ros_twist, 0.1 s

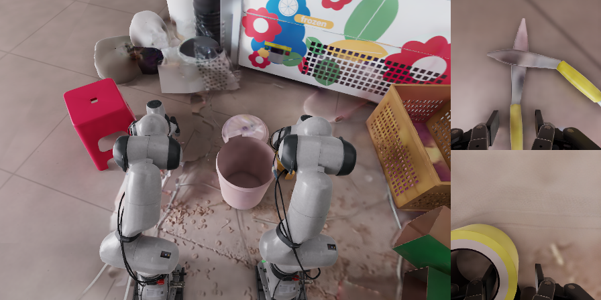R 528 -409 40, -3 -3 -100, -50 -86 4, 50. L 661 307 14, -1 3 -100, -94 -33 0, 47. Camera -186 2 1274, 54 -3 -84, -3 -100 2

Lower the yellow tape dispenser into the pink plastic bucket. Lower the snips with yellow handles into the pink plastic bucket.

right_twist: {linear: {x: 0.001, y: -0.004, z: 0.003}, angular: {x: 0.00, y: 0.00, z: 0.00}}
right_gripper: {position: 0.050}
left_twist: {linear: {x: 0.002, y: 0.000, z: 0.004}, angular: {x: -0.03, y: 0.01, z: -0.01}}
left_gripper: {position: 0.046}
